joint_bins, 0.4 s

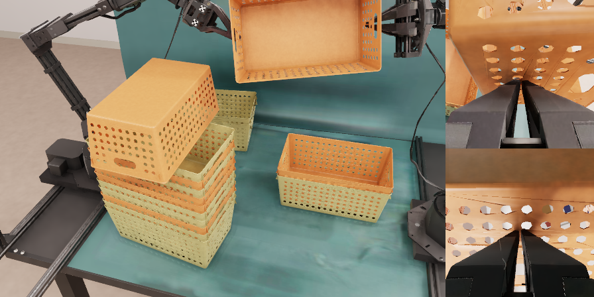R joints -62 -32 22 91 89 33, 73 -197 501, -45 89 0, -35 -18 -92, 0. L joints 6 -24 1 -15 49 -9, 11 73 478, -10 -90 -43, -93 -8 37, 0. Camera -789 -166 807, 75 26 -60, 30 -95 -4

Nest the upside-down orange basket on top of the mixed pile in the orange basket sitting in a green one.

100 137 149 130 156 144 0 155 140 150 49 114 166 0
